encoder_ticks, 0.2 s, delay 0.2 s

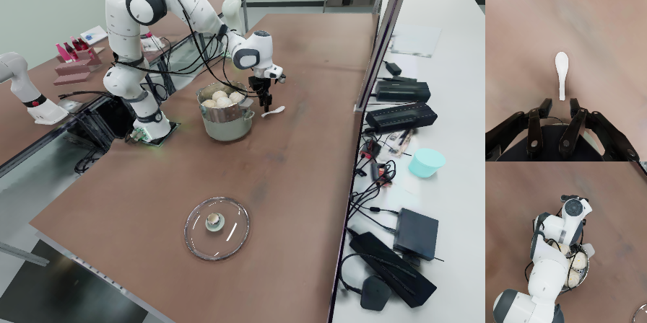R joints 14 26 16 -116 -9 140 -9, 519 297 64, -1 0 -100, 72 -70 -1, 39. Camera 878 -607 745, -34 56 -75, 91 40 -12
2206,2349,2231,728,1942,3640,1942,39

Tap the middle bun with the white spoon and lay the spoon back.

2214,2356,2222,724,1932,3655,1949,39
